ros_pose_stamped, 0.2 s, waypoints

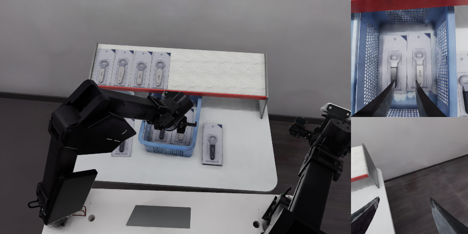R 258 -443 205, 78 -35 -52, -41 -91 -1, 88. L 334 0 72, 47 -6 -88, -10 -99 1, 35. Camera -215 -36 943, 55 2 -83, 5 -100 1
right_pose: {position: {x: 0.2584, y: -0.4434, z: 0.2054}, orientation: {x: 0.853, y: -0.187, z: 0.477, w: 0.099}}
right_gripper: {position: 0.0880}
left_pose: {position: {x: 0.3342, y: -0.0005, z: 0.0717}, orientation: {x: 0.968, y: -0.049, z: 0.244, w: 0.017}}
left_gripper: {position: 0.0346}

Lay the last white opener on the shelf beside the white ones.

right_pose: {position: {x: 0.2585, y: -0.4431, z: 0.2052}, orientation: {x: 0.853, y: -0.187, z: 0.476, w: 0.099}}
left_pose: {position: {x: 0.3324, y: 0.0002, z: 0.0692}, orientation: {x: 0.969, y: -0.051, z: 0.240, w: 0.016}}
left_gripper: {position: 0.0358}
